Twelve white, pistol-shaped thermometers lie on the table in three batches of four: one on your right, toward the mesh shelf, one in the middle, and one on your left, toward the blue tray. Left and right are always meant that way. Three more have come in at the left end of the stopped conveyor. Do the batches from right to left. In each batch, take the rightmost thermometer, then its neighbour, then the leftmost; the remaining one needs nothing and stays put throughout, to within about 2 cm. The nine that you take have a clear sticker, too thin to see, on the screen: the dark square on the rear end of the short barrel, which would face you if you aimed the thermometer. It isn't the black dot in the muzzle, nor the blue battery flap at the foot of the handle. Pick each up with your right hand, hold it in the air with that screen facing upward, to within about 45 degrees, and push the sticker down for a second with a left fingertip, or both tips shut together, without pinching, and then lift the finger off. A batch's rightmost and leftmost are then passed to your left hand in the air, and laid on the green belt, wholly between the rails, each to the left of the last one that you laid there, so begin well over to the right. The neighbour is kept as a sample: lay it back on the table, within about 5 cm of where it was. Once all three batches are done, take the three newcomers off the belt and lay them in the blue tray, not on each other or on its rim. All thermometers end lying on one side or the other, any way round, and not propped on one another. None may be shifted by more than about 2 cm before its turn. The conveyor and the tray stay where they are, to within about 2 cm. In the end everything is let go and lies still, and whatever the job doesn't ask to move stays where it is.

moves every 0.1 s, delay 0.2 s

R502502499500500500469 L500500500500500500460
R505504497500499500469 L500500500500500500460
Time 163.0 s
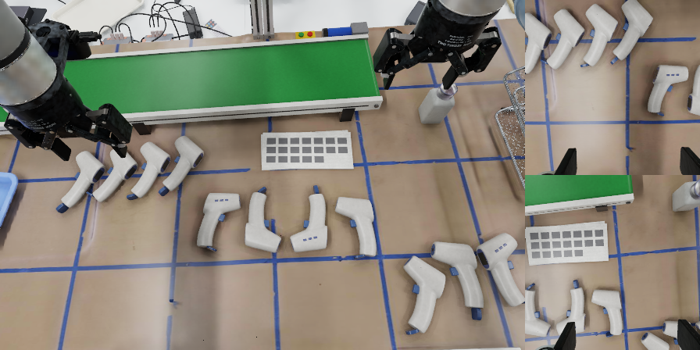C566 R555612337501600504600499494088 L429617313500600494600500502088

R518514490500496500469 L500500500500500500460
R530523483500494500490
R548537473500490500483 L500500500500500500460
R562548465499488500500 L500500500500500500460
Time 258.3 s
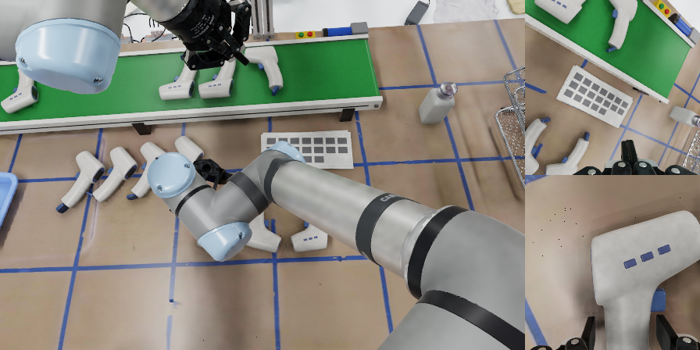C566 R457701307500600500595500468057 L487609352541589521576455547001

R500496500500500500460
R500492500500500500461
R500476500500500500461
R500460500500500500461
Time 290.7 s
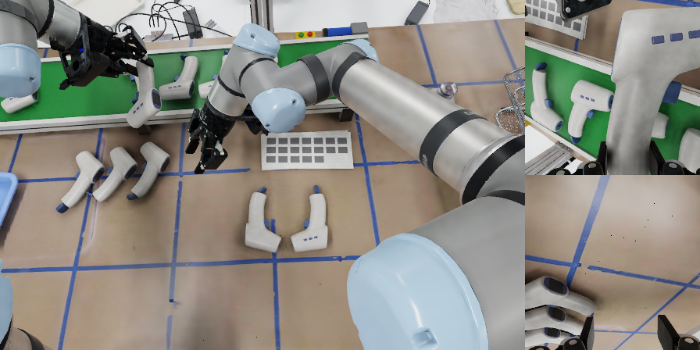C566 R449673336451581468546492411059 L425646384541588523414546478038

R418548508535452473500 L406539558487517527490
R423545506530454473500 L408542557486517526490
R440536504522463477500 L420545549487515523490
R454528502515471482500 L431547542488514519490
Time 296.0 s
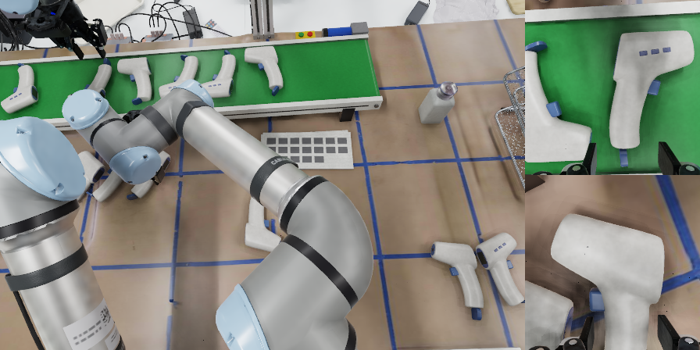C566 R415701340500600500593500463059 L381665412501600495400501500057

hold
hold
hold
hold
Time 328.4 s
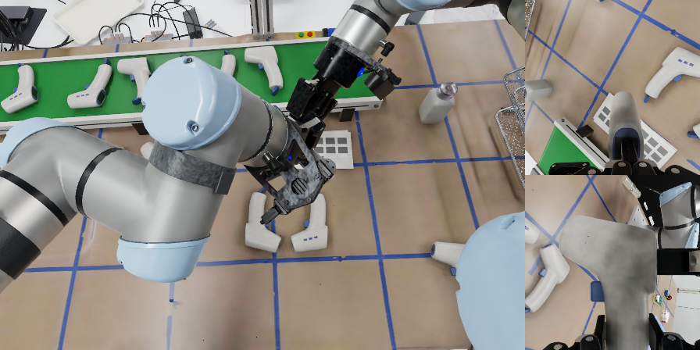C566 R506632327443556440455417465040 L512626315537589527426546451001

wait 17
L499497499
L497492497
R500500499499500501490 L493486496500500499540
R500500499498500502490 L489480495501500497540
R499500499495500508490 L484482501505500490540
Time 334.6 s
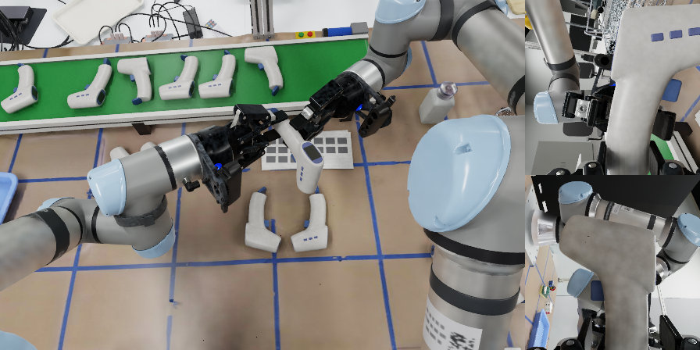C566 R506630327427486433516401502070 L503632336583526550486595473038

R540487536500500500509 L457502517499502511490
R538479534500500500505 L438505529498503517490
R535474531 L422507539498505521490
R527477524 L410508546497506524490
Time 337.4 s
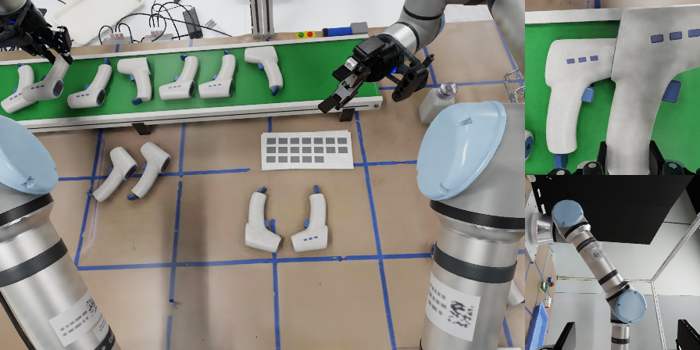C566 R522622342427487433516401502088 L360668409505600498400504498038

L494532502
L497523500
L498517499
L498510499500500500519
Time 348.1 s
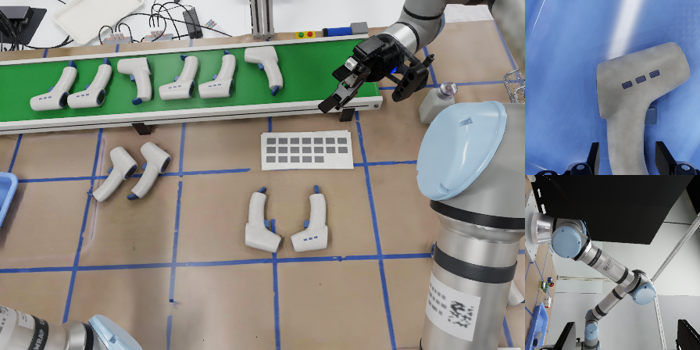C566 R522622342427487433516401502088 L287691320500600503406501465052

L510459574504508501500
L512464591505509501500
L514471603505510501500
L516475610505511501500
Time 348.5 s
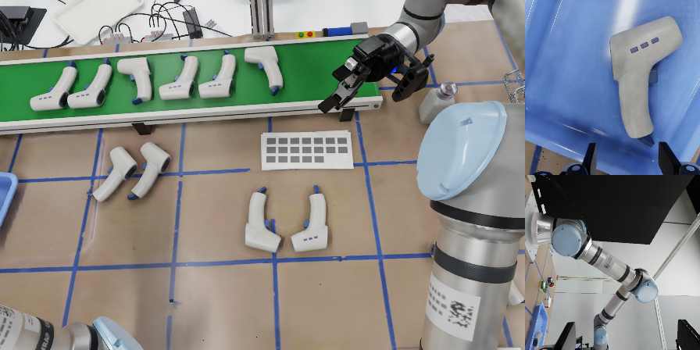C566 R522622342427487433516401502088 L288678331500600505405501469057

L517480614505512501500
L517484616505512501500
L517491617506512501500
L517497617506512501500
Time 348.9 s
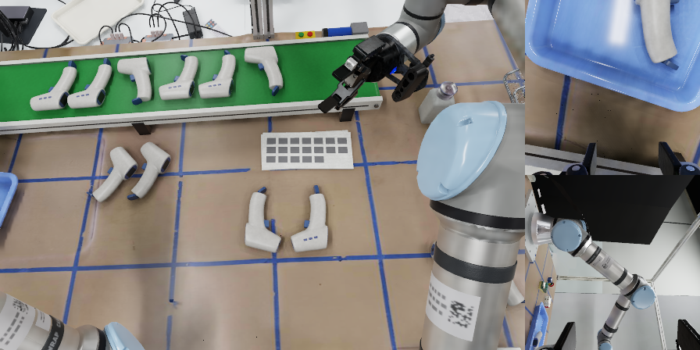C566 R522622342427487433516401502088 L291671357499600510402501478057

L517505610505511501500
L516511603505511501500
L513512581504508501500
L511512561503506501500
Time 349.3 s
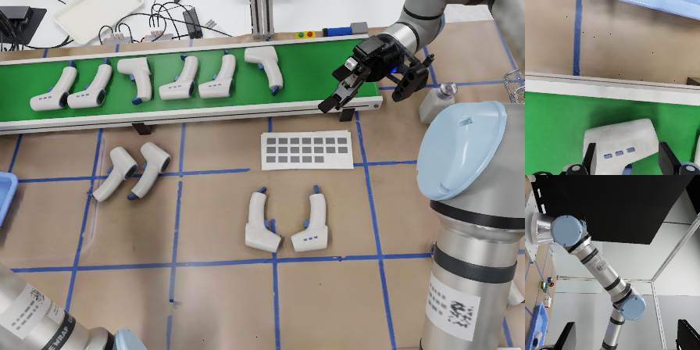C566 R522622342427487433516401502088 L294669384499599515401501488057

L508510538502504501500
L505507522
L504506512
L502504506
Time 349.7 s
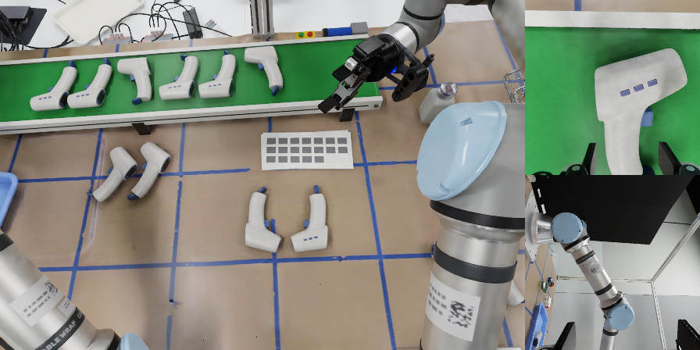C566 R522622342427487433516401502088 L297672401499598518400500494057

L502504503
L501503502
L501503501
L501502500
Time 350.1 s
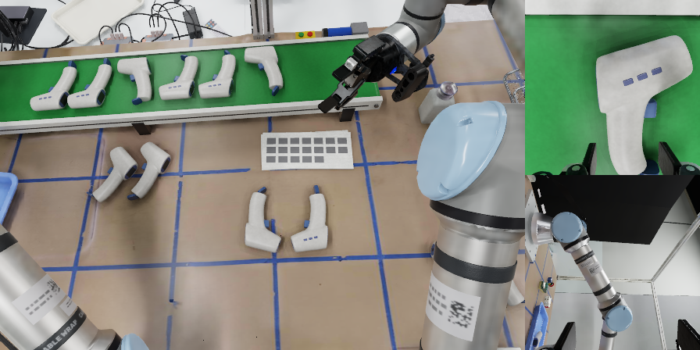C566 R522622342427487433516401502088 L297672403499598518400500494057

hold
hold
hold
L500503499
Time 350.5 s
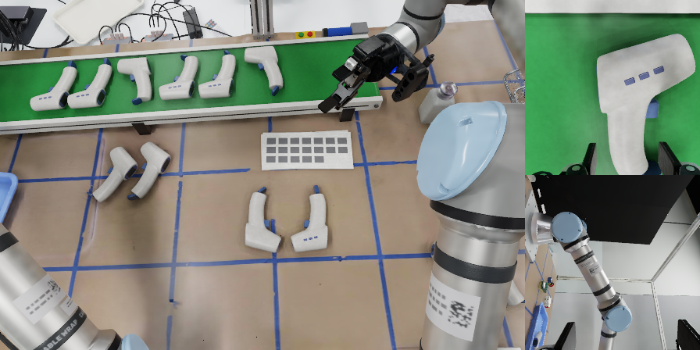C566 R522622342427487433516401502088 L297673403499598518400500495057

L499506499
L499509499
L498510499
L498512499
L498513499
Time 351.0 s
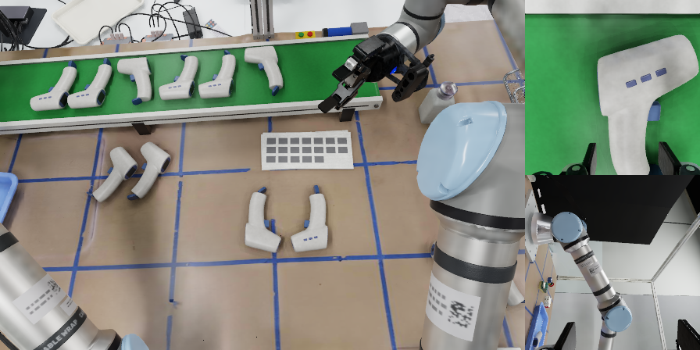C566 R522622342427487433516401502088 L298674403499598518400500495057

L499513500
L499513500
L499514500
L499514500
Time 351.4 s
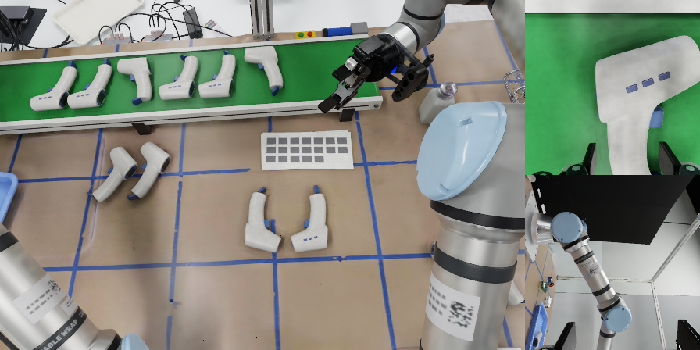C566 R522622342427487433516401502088 L297677403499598518400500495057

L499512500
L499510500
L499507500
L499505500
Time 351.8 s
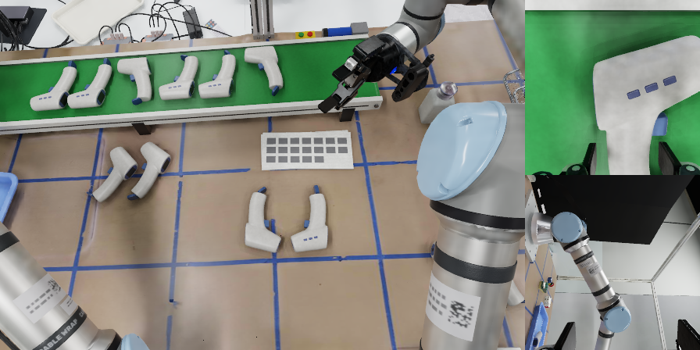C566 R522622342427487433516401502088 L297680403499598518400500495057

L499503500
hold
hold
hold
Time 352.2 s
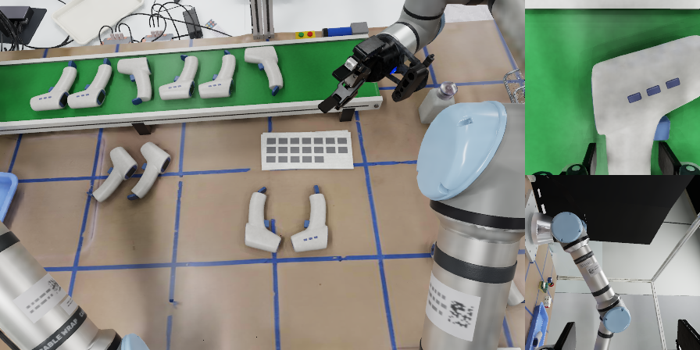C566 R522622342427487433516401502088 L297682403499598518400500495057

hold
hold
L500499499499501500460
L500499499499501500460
L500499500500501500460
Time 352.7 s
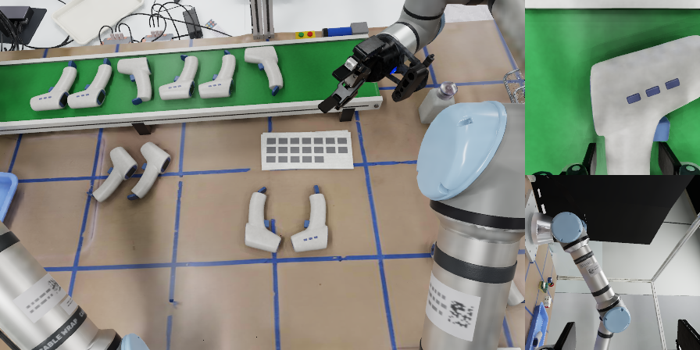C566 R522622342427487433516401502088 L297682403499598518400500495057

hold
L500495501500500500460
L500491501500500500460
L500476500500500500461
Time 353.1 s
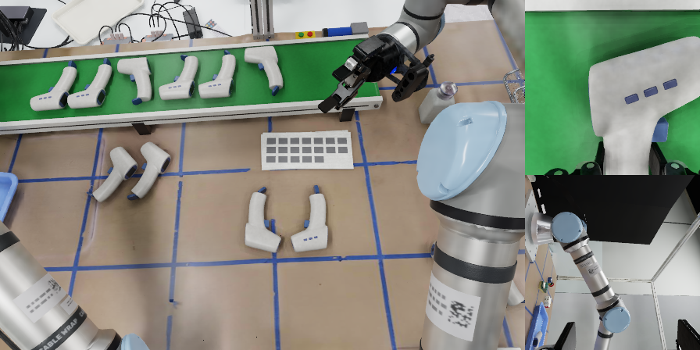C566 R522622342427487433516401502088 L297682403499598517400500495040

L500462500500500500461
L500454497500498500490
L500449494
L499459475501491500490
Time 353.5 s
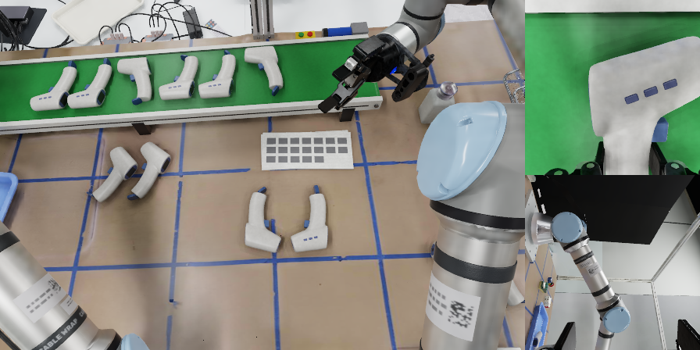C566 R522622342427487433516401502088 L297678403499599517400500495040

L497471458501484500490
L496483433500475500490
L495491413500468500490
L494497399500463500490
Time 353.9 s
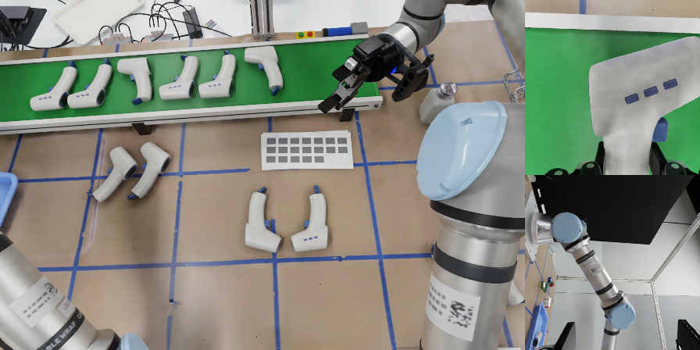C566 R522622342427487433516401502088 L297668398499599517401500489040

L494500389500461500490
L494503385500459501490
L495505382501458501490
L495507382501458501490
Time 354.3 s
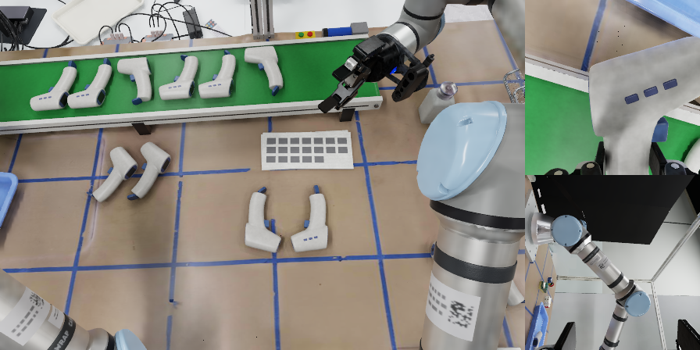C566 R522622342427487433516401502088 L295667375494599516408500461040

L495509381501458501490
L495511382500458500490
L495514382500457500490
L495517383500457500490
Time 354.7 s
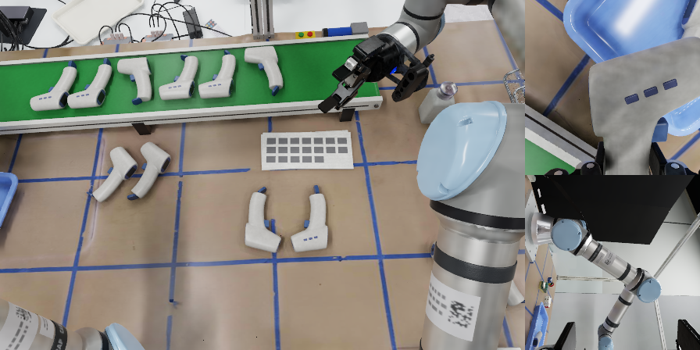C566 R522622342427487433516401502088 L293669347488599513427500432040

L495520383500457500490
L495525385500458501490
L496529387500458501490
L496531399500462501490
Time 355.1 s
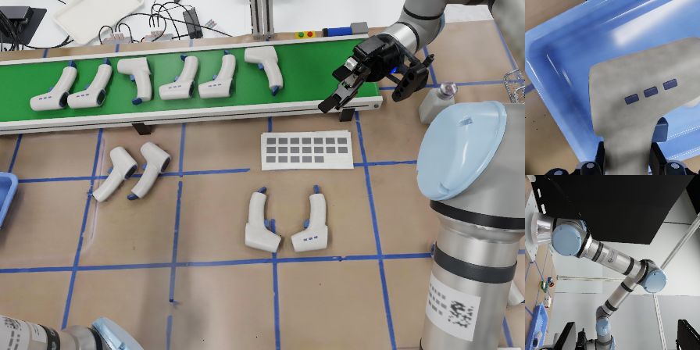C566 R522622342427487433516401502088 L292673319485599508455500411040

L497532411500466501490
L498526434501474500490
L499519454501482500490
L500511473501489500490
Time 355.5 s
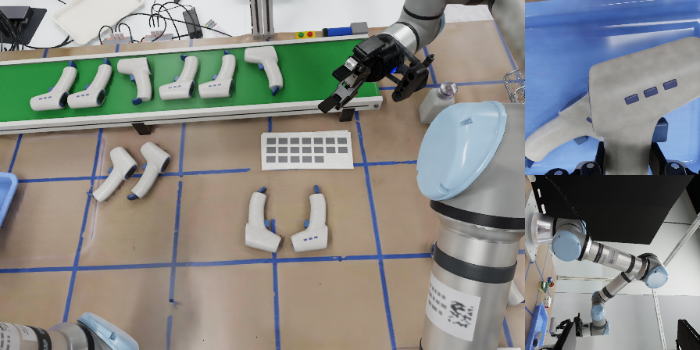C566 R522622342427487433516401502088 L291680294483599502485500401040

L500506485500494500490
L500502493500497501490
L500501496
L500500498
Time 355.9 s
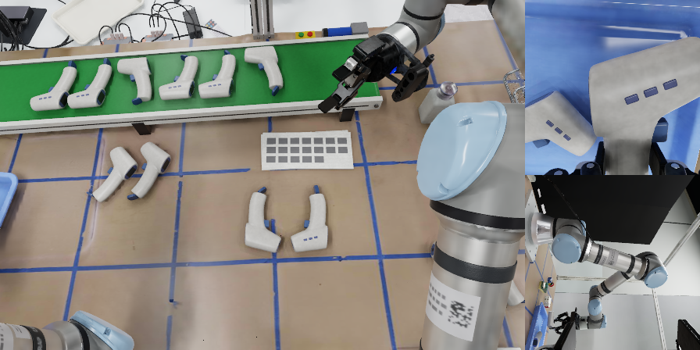C566 R522622342427487433516401502088 L290684285483599501497500400040

hold
hold
hold
hold
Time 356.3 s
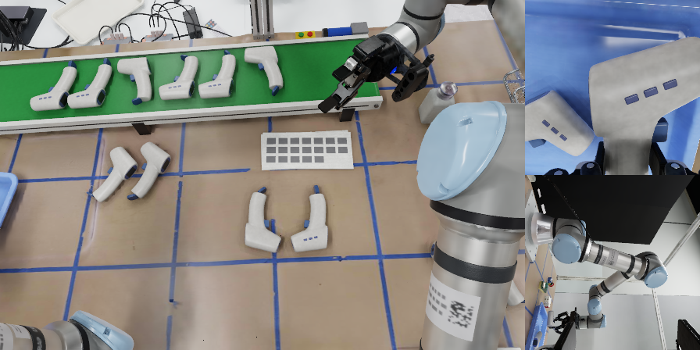C566 R522622342427487433516401502088 L290684285482598500498500400040

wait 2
L501506500501500499490
L501512500501499498490
L502523500502499497490
L502533500502499496490
L502538500502499497490
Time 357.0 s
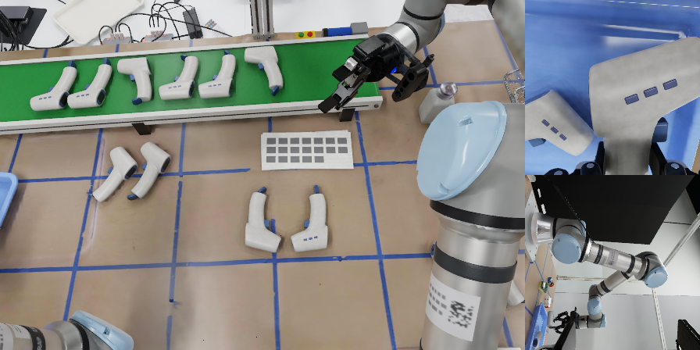C566 R522622342427487433516401502088 L290685284482598501498501400040

L501541500502500497490
L501537500
L501532500
L501524500
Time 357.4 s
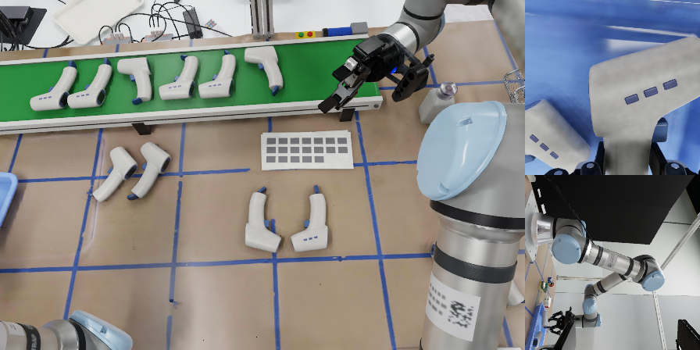C566 R522622342427487433516401502088 L291693284485599502499502400040

L501517500
L501510500500500500514
L500506500500500500511
L500499500500500500511
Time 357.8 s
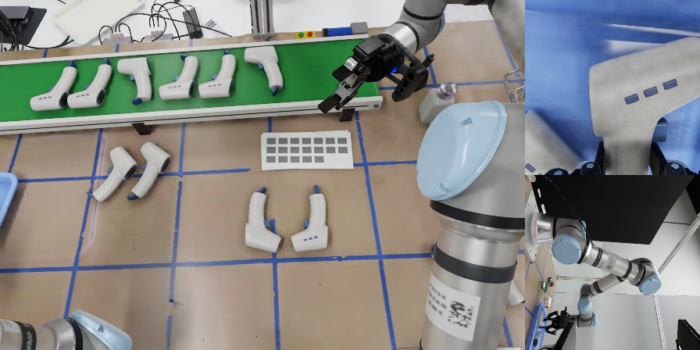C566 R522622342427487433516401502088 L291699284486599503499503400040

L500494500499500500511
L500475500499500500509
L500457500
L498445507501497500505
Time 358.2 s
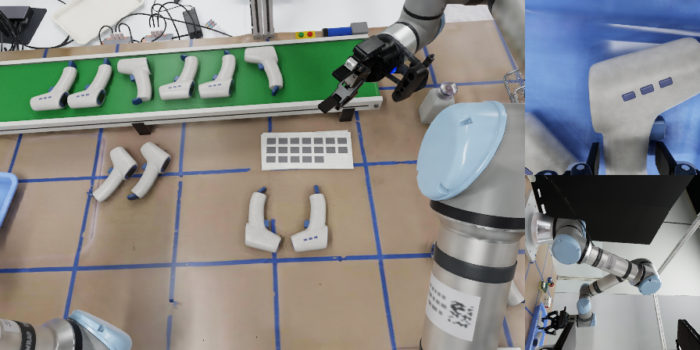C566 R522622342427487433516401502088 L291699284486599503499503400052

L497440513502494499505
L493446533504485498505
L489454552506476497505
L484461573508466496500
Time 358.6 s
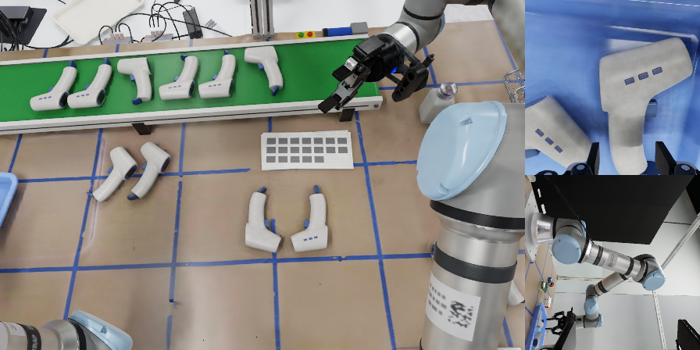C566 R522622342427487433516401502088 L290688286486599503501503400054

L481466590509458495500
L479471601509453494500
L477474608510450493500
L477477612510448492500
